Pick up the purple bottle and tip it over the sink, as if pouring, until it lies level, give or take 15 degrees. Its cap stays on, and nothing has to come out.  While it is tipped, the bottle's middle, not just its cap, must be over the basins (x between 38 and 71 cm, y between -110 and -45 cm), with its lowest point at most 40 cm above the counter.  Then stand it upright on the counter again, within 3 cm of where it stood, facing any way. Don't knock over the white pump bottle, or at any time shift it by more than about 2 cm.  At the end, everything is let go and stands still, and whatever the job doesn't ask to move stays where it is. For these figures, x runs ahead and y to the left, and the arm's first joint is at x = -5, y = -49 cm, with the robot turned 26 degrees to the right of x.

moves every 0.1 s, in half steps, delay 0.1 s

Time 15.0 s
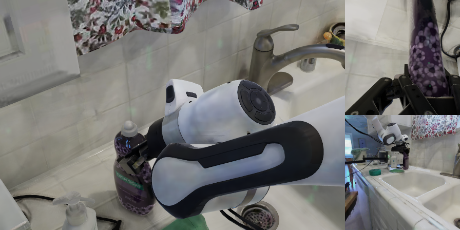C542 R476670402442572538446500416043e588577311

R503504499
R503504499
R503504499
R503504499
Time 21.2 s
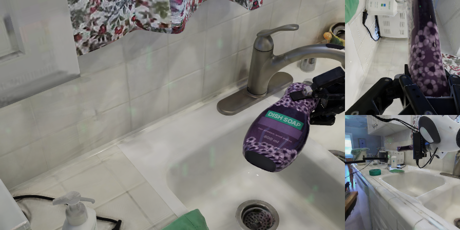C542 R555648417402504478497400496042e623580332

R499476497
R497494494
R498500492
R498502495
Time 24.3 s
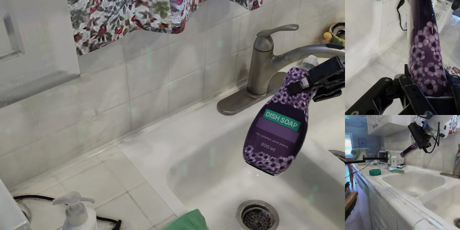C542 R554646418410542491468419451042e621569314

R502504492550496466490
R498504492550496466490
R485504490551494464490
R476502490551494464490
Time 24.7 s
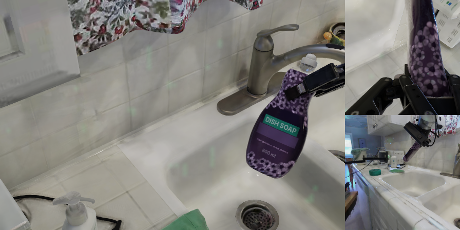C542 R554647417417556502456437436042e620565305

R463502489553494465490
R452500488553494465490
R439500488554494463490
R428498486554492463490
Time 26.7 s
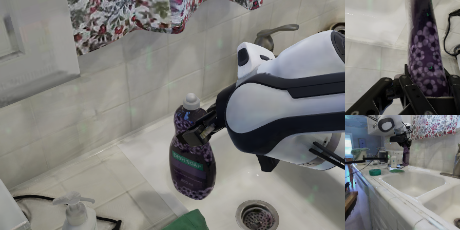C542 R502655401443575533444494417042e606565298

R383494524515496501490
R385496525515496501490
R391498526515496501490
R412492530515496501490
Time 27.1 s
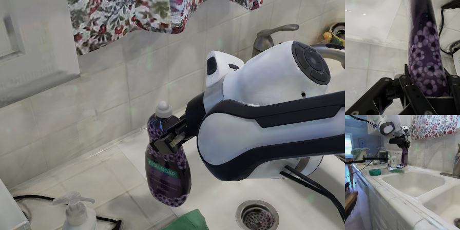C542 R490658399443575533444494417042e601568302

R426496533517496502490
R436498534517496502490
R444500533517494502490
R446500530516494500490
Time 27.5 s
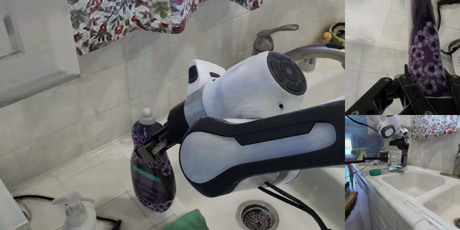C542 R485661398443575533444494418042e597570305

R446496528516494500490
R446492528517494502490
R447490526517494502490
R449490527517494502490
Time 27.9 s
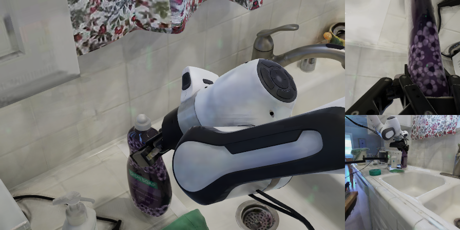C542 R483664398443575533444494418042e595572306

R450490526517494502490
R452486526517494502490
R456482527517494502490
R458478528517494502490
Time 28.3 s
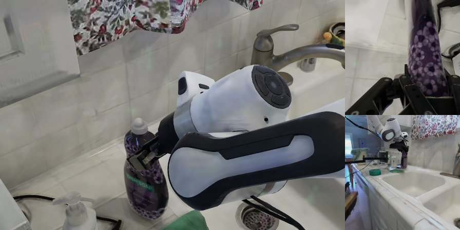C542 R482666398443575534444494418042e593572307

R461474527517494502490
R461474527517494502490
R461474527517494502490
R465478522513494500490
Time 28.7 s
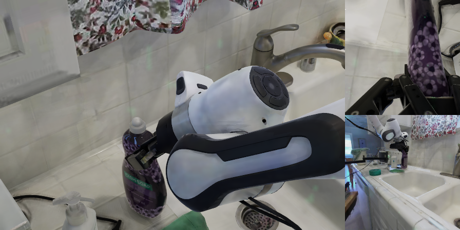C542 R480665400443574535444496417042e592573308

R475486516509496500490
R487494511
R496498507
hold
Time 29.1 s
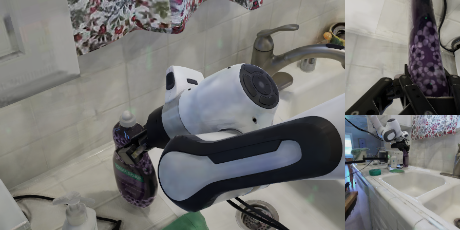C542 R476663402442572537446500416042e591575309

R505500498
R505498496
R503498495
R503498495
R505498496
R505498496
R505498496
R505498496
R505510496
R505520496
R505528496
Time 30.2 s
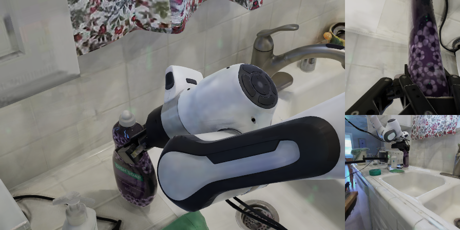C542 R476664402442572537446500416042e590575309

R504526497
R500526500
R499526502
R498526504
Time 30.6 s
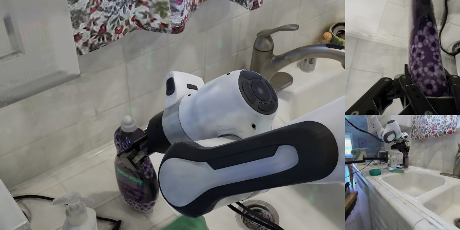C542 R477667401442573537446500416042e590575310

R500528504
R500528504
R500522504
R500516504
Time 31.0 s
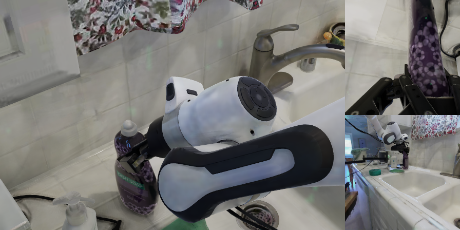C542 R477669401442573537445500416042e589576311

R498510504
R499508502
R501508503
R501508503
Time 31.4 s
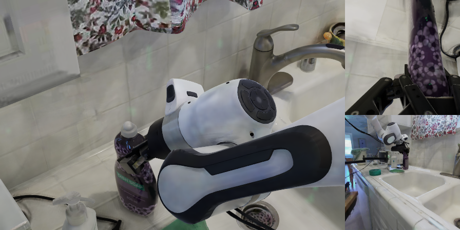C542 R477670401442572538445500416042e589577311

R501508503
R499508502
R499508502
R499508502
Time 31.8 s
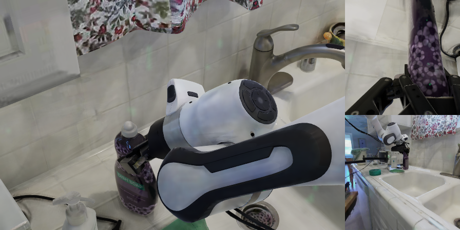C542 R477670402442572538446500416042e589577312

R499508502
R499508502
R499508502
R502508501500500500540
R502508501500500500540
R503506499500500500540
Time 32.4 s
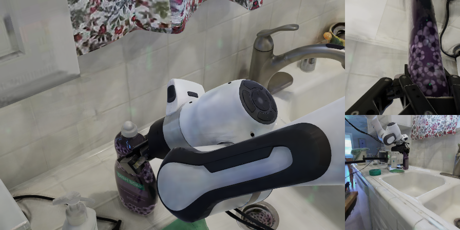C542 R477670402441571538446500416049e589577312

R504506493498500499539
R518492480496498498530
R529478470496498498520
R557444453496498498512
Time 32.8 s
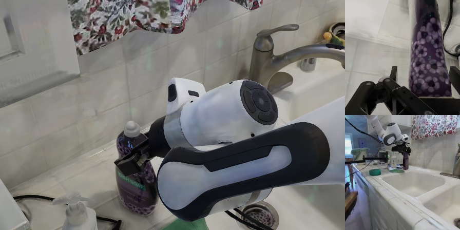C542 R477669403441571539446501416085e591576311

R584416436
R603394417496498495500
R590422421492498494500
R594420412492498494500
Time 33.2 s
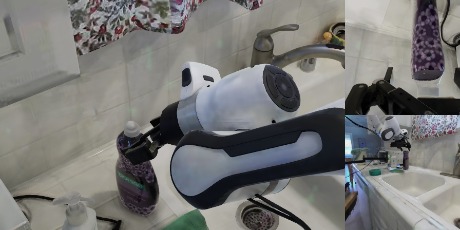C542 R484654400439569540445501416087e598570305

R574456429490498493500
R559482441490500493500
R544504456493500492500
R535518464492500494500
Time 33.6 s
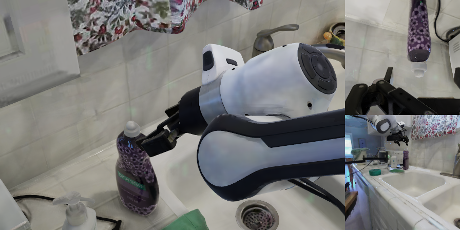C542 R490646394439569540446501416087e605565297

R528522469492500494500
R524518472492500494500
R519510476493500496500
R516500483
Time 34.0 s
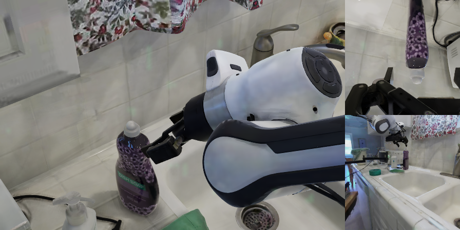C542 R492649392441571538447501415087e606564295

R510496490
R505498496
hold
R496502503
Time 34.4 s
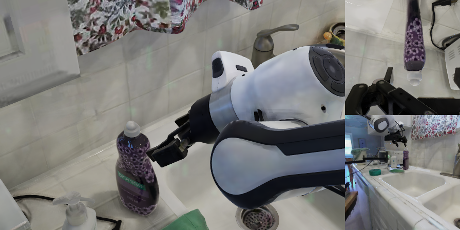C542 R494648390441572537446500416087e607563293

R495502504
R495502504
R494502503
R494502503
R494502503
R495502504
R495502504
R495500504
R495500504
R495498504
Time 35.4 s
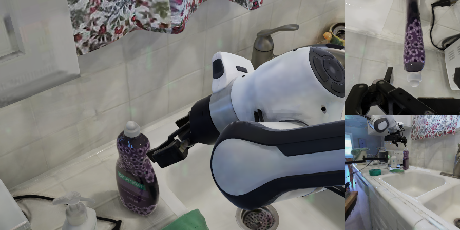C542 R494649390441572537446499416087e607563293

R495498504
R496498503
hold
hold
hold
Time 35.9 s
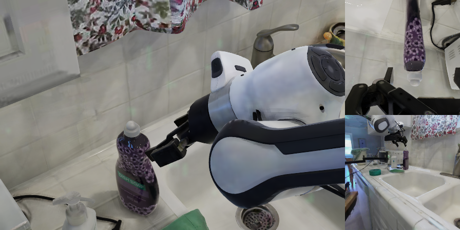C542 R493649391441572537446499416087e607563294

hold
hold
hold
hold
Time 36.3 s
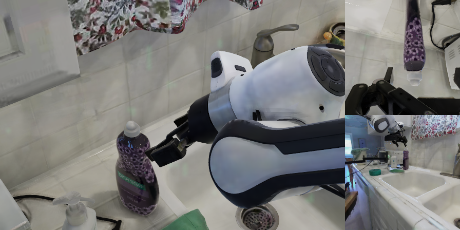C542 R493649390441572537446499416087e607563294

done
